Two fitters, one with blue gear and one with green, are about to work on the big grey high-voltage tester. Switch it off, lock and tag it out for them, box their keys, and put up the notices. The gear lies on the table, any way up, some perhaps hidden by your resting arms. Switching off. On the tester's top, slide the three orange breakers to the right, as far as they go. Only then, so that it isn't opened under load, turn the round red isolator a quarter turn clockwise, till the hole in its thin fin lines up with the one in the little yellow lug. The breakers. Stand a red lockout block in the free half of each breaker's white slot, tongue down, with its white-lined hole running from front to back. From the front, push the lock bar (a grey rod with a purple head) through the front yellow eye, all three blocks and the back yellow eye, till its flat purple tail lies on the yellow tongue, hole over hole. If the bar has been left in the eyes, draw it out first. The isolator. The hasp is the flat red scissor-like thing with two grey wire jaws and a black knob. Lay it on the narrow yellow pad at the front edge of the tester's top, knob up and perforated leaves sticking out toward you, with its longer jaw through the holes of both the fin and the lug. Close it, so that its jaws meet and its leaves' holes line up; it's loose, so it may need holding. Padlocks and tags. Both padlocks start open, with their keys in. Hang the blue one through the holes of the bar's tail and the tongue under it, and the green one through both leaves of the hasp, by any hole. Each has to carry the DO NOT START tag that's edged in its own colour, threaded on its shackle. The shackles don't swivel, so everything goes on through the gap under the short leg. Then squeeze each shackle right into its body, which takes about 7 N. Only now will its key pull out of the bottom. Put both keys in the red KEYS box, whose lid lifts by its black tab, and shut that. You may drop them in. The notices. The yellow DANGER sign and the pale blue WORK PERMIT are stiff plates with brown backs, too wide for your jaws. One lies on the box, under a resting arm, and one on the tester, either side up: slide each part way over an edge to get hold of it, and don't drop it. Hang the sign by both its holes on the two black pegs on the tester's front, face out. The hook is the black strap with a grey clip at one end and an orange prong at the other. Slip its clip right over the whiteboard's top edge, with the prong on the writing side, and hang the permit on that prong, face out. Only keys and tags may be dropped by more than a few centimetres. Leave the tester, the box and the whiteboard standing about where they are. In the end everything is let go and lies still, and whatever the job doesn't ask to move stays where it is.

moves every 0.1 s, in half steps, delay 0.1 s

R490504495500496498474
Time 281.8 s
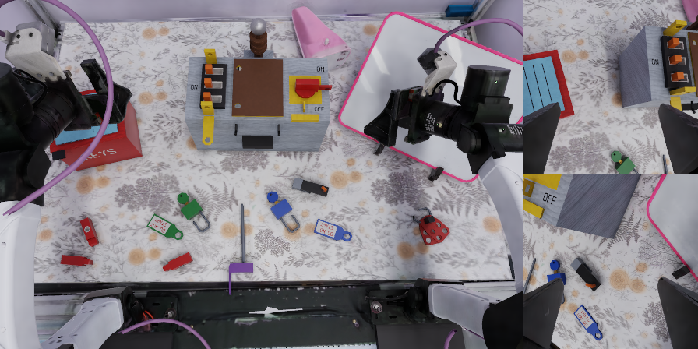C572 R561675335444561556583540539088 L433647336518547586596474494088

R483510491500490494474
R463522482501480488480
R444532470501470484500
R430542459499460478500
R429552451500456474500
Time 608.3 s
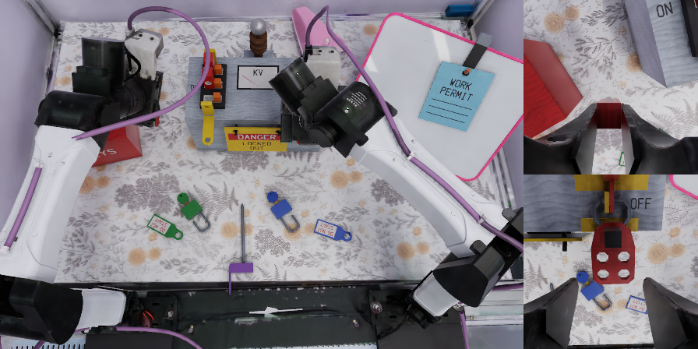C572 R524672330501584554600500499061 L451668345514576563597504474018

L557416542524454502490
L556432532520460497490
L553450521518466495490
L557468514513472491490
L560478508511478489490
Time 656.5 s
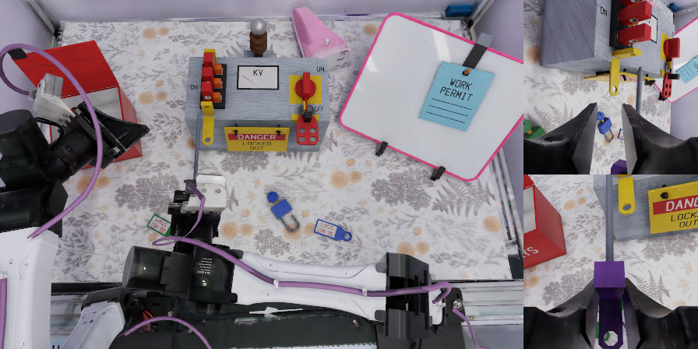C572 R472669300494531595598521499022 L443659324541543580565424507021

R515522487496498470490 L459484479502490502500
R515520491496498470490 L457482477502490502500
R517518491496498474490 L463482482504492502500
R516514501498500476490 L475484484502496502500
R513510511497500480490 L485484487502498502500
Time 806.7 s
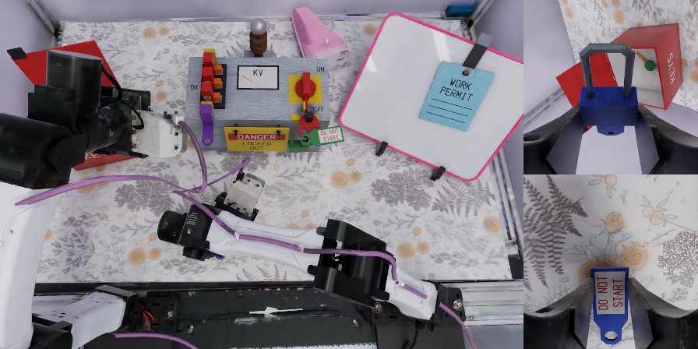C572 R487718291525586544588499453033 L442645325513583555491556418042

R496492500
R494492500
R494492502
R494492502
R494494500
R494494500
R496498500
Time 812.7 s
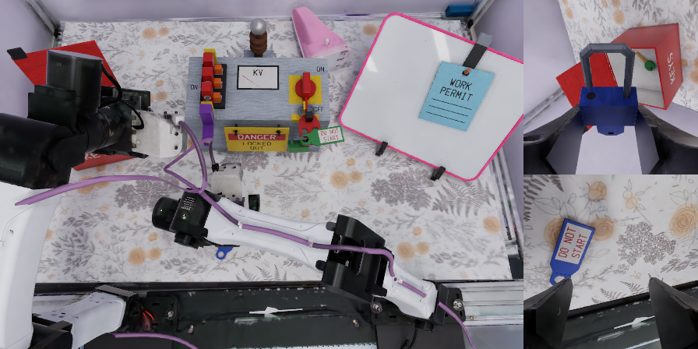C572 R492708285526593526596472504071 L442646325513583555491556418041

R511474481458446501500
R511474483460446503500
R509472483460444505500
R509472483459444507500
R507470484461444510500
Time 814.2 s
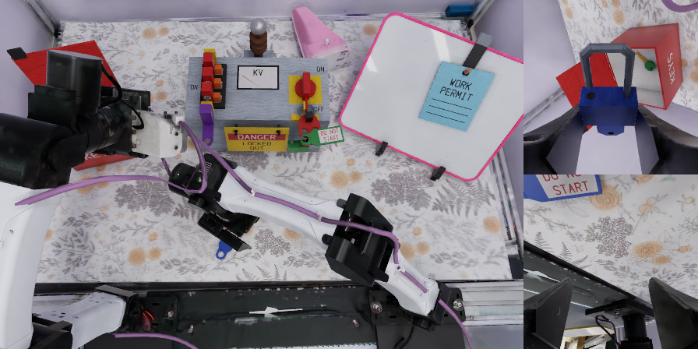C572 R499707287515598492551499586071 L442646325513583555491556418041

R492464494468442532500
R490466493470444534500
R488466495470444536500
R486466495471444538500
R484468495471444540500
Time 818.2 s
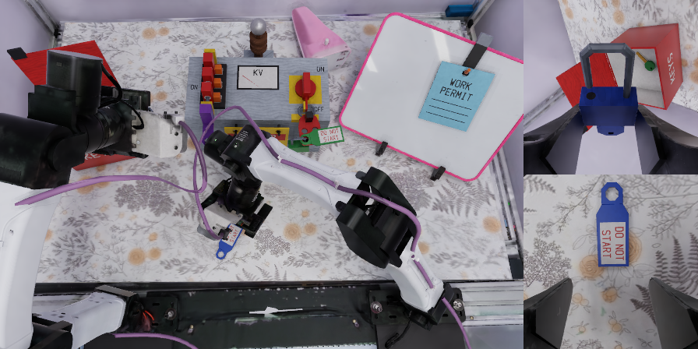C572 R488712291471579445412501548071 L442646325513583555491556418042

R494496498
hold
hold
hold
hold
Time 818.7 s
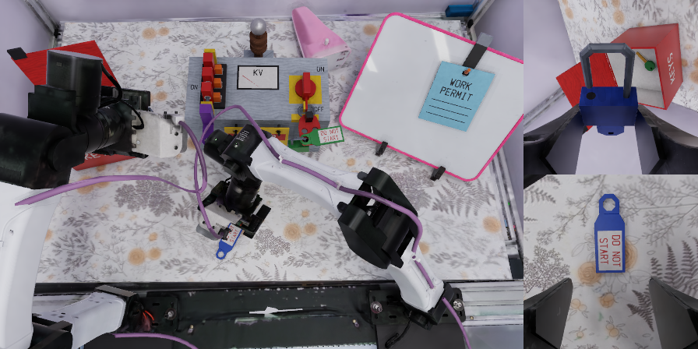C572 R486711290469576444412499548071 L442646325513583555491556418042

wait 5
R498516496
R497530490
R495540484500498498500
R497546480
R497540484
R499542488
R503540490498502494500
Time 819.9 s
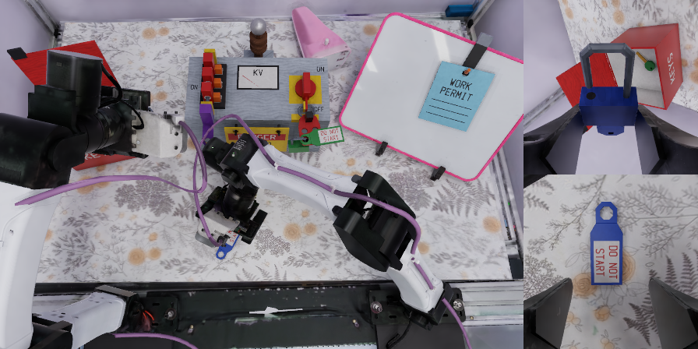C572 R484715288468577444411496546071 L442646325513583555491556418042

R505540490497502492500
R507542488497502492500
R507546486495502492500
R509550487495504490500
R511544487495504490500
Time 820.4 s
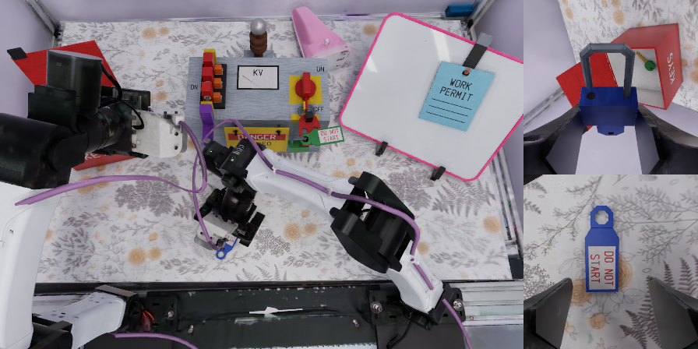C572 R483717288467577445411495545071 L442646325513583555491556418042

R511540489495504490500
R513536491495502490500
R513534491495502490500
R515534491495502490500
R515532491495502490500
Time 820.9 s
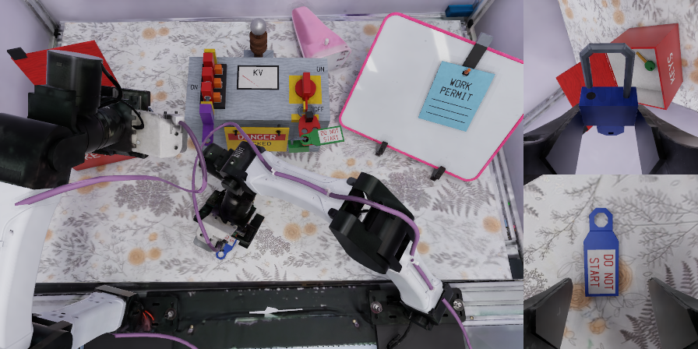C572 R483718287467577445411495546071 L442646325513583555491556418042

R512528493495502492500
R506518496496500494500
R502504500
hold
hold
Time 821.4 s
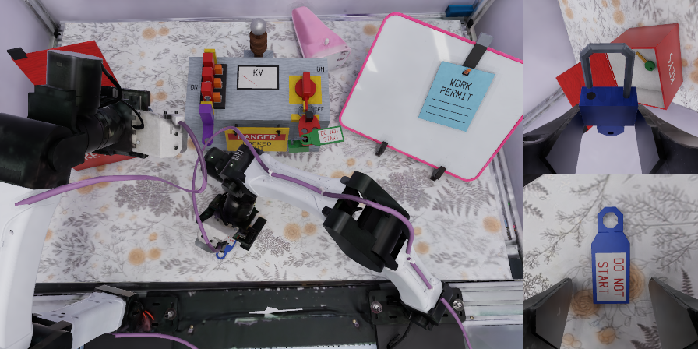C572 R484722286470577443412500547071 L442646325513583555491556418042

hold
R498502502502500500460
R500502502502500500460
R500502502502500500461
R502502502502500500489
R502502500502500500490
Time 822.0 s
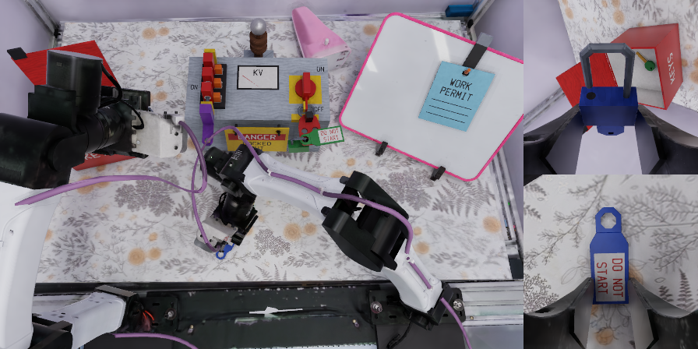C572 R484722286469576443412499547033 L442646325513583555491556418042

R502502500502500498490
R504502500500500498490
R504484500
R504466500
R502442500 L502504506502498496490
R502418500 L503508514505496492490
R500402504502502502490 L508516533507490482490
R502392504502506502490 L513520547512486473490
R509392515506518500490 L520526563519482461490
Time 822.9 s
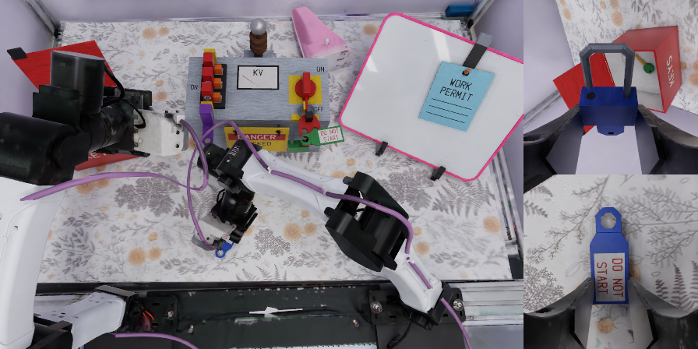C572 R484716287471577443412502547033 L442649328515582555495556418042

R512390527508532499490 L525532574521480453490
R517398541510546497490 L529532580523480447490
R521408549510554497490 L531522582528480444490
R524422556510558497490 L531518580530482440490
R524432560510560499490 L531518576530482438490
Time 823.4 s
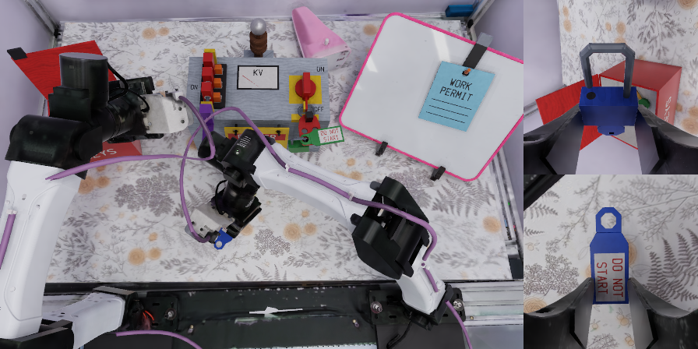C572 R487704291465581453423504564033 L444661338526574563519559422042

R520434559512560501490 L526512570532484438490
R516432557512562505490 L524502566534486438490
R516430557511562509490 L522496558536490438490
R514428559511562511490 L521490549536492436490
R514428561511562513490 L522490537536496436490
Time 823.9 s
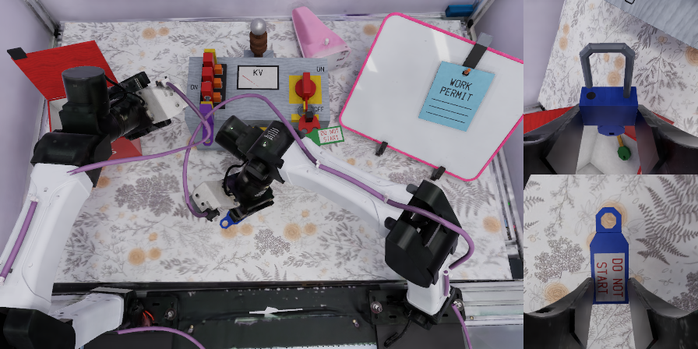C572 R493698298456585470449504586033 L445674347538558572547555431042

R512430561509562515490 L522486527536500436490
R514430559509562517490 L521482511536504436490
R514428557509562519490 L522474499536506438490
R512426559509562521490 L523470481536512438490
R512424559509562523490 L528464468536516440490
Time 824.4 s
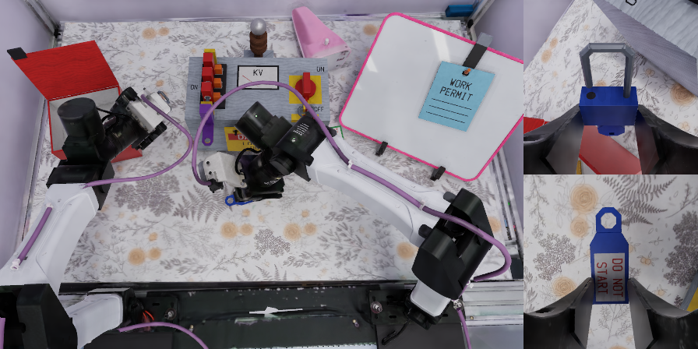C572 R497693305448584488481503598033 L446684346550536578567541438042

R506426559509558523490 L541468455530522446490
R500430556507554522490 L553472447523528451490
R495436550509544521490 L555466453520528463490
R485440543509534519490 L557474452514530469490
R479442539509528519490 L558488446508530472490
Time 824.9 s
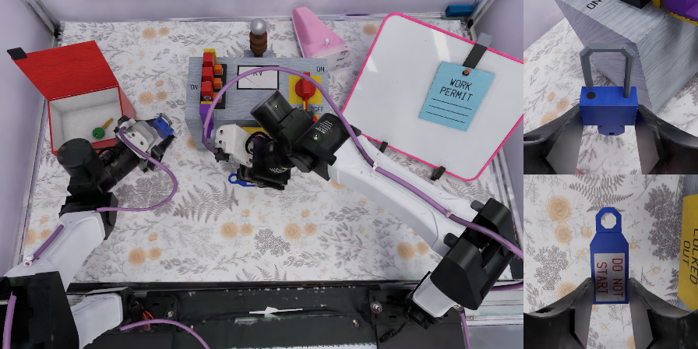C572 R499688311443582503509503600033 L452687337565516574570527433042

R476440537509522519490 L558502442504532474490
R464436536511516517490 L562512434498534476490
R456434537513512517490 L566514432493536478490
R456442535513508515490 L564508438495534482490
R468462524509506511490 L566504434493538482490
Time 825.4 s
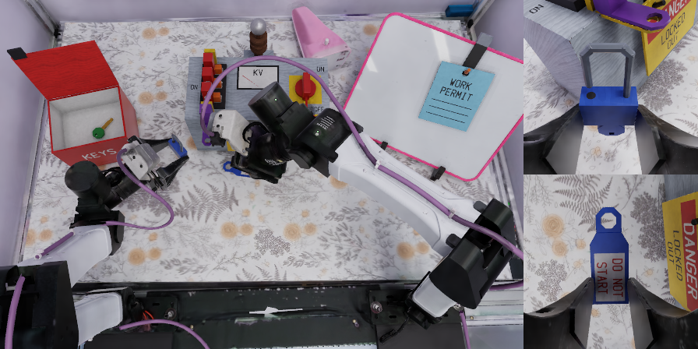C572 R495683315440579509518502598033 L461691325578509562561515422042

R479472517507504508490 L564506434491538481490
R485470515507504508490 L556504441491534483490
R487466517507502510490 L555496447491534485490
R487466517507502510490 L551488455493534486490
R487470515507502508490 L546484463495530488490
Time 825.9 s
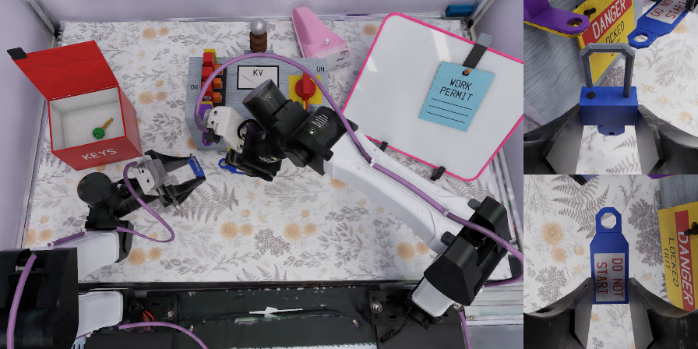C572 R494682316440579510518502598033 L471692316588504547546506412042

R491478511506502506490 L539484478495528490490
R495486508504502504490 L533480492497522492490
R498492506 L526476504498518494490
R498494504 L519474513502512494490
R500494504 L513476517502508496490
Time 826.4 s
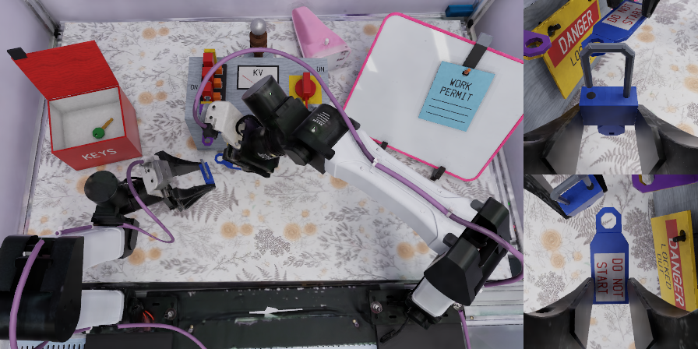C572 R493680317438578512519501598033 L475691314593502537537501407042

R500496502 L509480519500506498490
R502496502 L509480521
R502496500 L507482522
L507488516
L507492510
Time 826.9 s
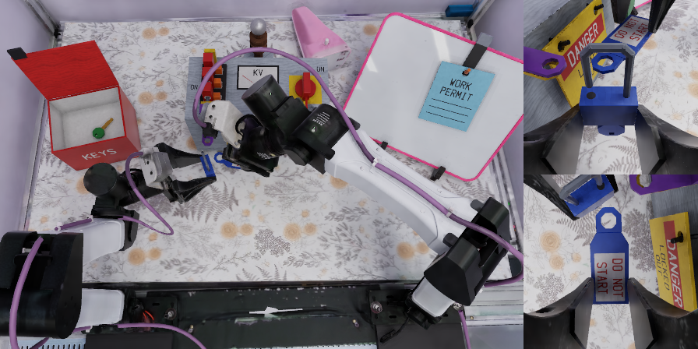C572 R493680317438577512519500598033 L476688317594501535535503406042

L506496506
L506496504
L506496504
L506496504
L506496504
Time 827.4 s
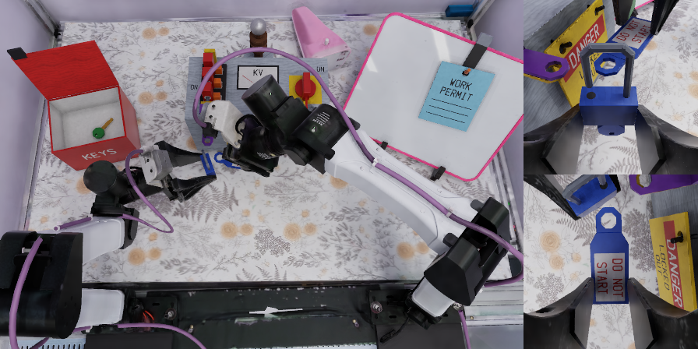C572 R493680317438577512519500598033 L476688317594501535535502406042

L504498502
hold
hold
hold
hold
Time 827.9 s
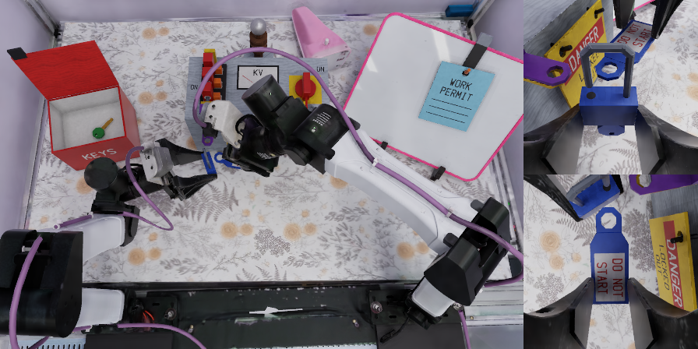C572 R493680317438577512519500598033 L476688317594501534534501406042

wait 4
R498502500500498502490
R494502500502498504490
R492502501
R490502499504498506490
R492506499
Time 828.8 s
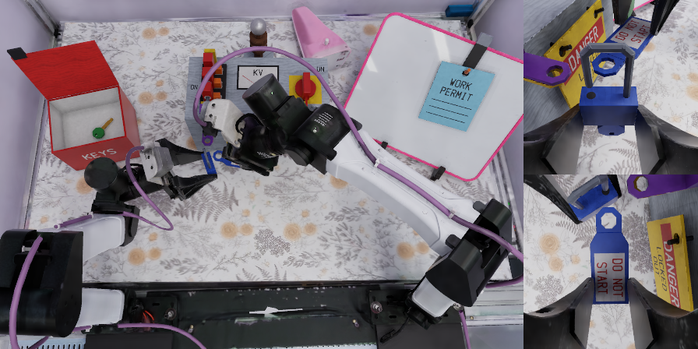C572 R492678318436576514519499598033 L476688317594501534534501406041

R492508497
R492508497
R490510497
R490510497
R490510495
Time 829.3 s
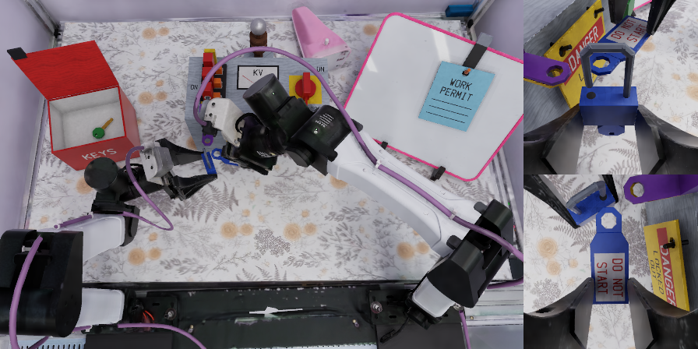C572 R491678318435575515519498598033 L476688317594501534534501406041

R488510495
R486510497
R486510497
R488510497
R486510497
R484512499
R484512499
R486514503
R488518503
R488518503
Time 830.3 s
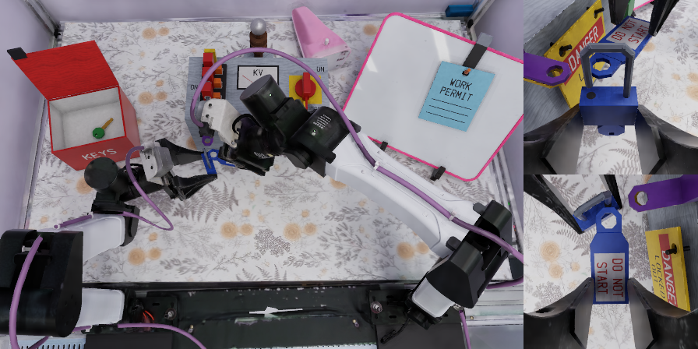C572 R490677317434574514519497598033 L476688317594501534534501406042

R488516503
R488516503
R486516505
R484516505
R482516505
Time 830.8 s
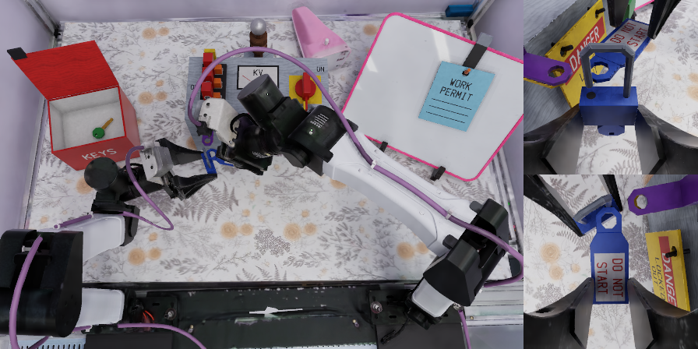C572 R489677318435575514519498598033 L476688318594501534534501406042

R480516505
R480516505
R478516505 L502500496
R478516503 L502500496
R478516503 L504500496
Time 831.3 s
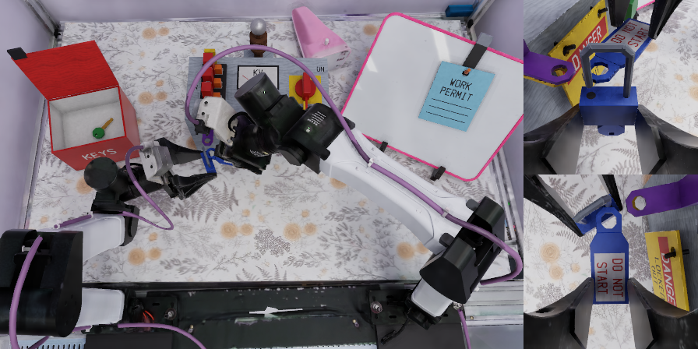C572 R489677318436576514520498598033 L476688318594501535535501406042

R478516503 L502500496
R478514503 L502500496
R478514503 L502500496
R478514503 L502500496
R480514503 L502498496
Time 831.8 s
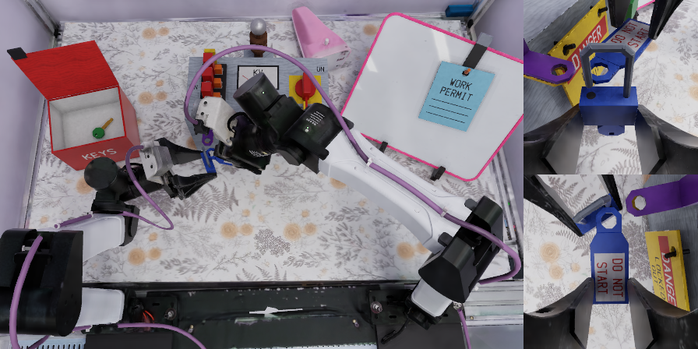C572 R489678318437576514520498598033 L476688318594501535535500406042

R480508503 L504498496
R490498501
R508490501 L494498508502494500490
R512494501 L493498510502494500490
R516496499 L493498510500494500490
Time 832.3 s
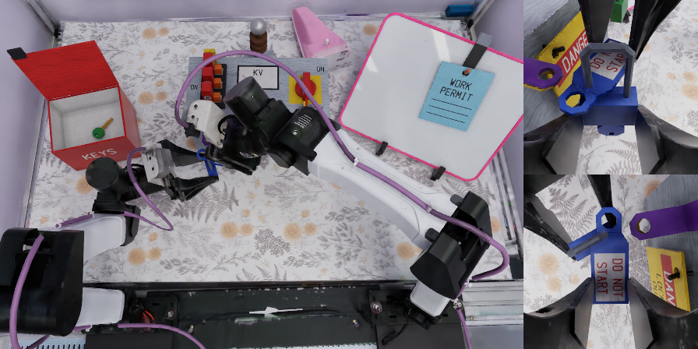C572 R484680318435574514518497598033 L477688316595501531531501405042

R514496497 L494500508500494500490
R512498493 L495500508500494500490
R512498495 L495500508
R512498495 L498500506
R510496495 L498500504
R506496498
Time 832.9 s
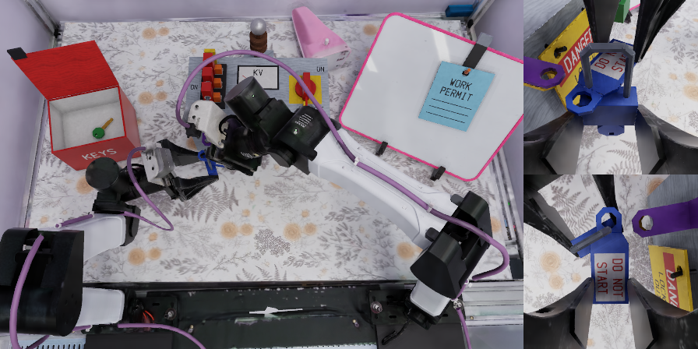C572 R485680318435575513518499598033 L477688317595501532532501405042

R504494498
R502494500
R500494500
R500498502
hold
